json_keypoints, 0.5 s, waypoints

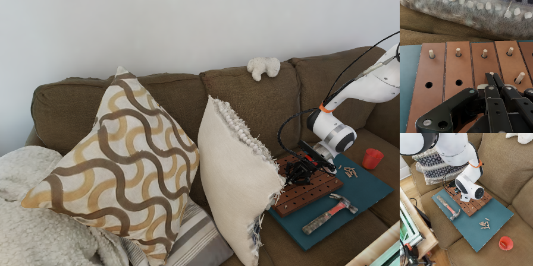R 465 71 93, 1 82 -58, 100 0 1, 4. Camera 1 733 880, 70 -37 -60, -43 -90 5
{"arm": {"points": [464.2, -27.3, 162.1, 452.9, 70.6, 92.6, 476.9, 70.6, 92.8]}}

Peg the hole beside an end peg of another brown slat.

{"arm": {"points": [465.6, -27.4, 154.1, 456.2, 70.5, 84.6, 476.4, 70.5, 84.7]}}
